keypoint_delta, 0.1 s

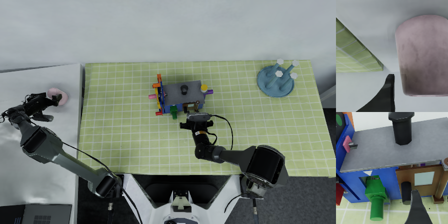R 63 894 305, -15 50 86, 99 14 9, 33. L -637 923 420, 9 71 70, -99 1 13, 79. Camera 999, -5 94 33, 100 6 0

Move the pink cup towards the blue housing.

R500500500504501500496499500 L504505509494499500503501499
